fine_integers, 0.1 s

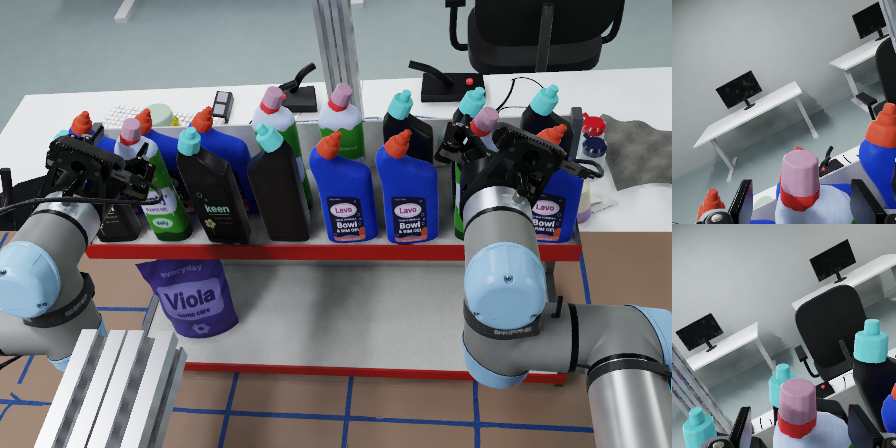R 694 -251 599, 98 -1 -18, -9 -89 -45, 64. L 692 272 599, 98 1 -18, -8 -89 -45, 64. Camera 13 -198 1196, 65 17 -74, 11 -99 -13
69405,-25074,59916,-21414,5243,-17932,6443,69211,27176,59862,-21365,5144,-17876,6360

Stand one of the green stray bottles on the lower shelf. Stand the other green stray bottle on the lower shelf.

73272,-25026,59216,-21370,5292,-17891,5096,72997,27200,59255,-21363,5145,-17882,5052
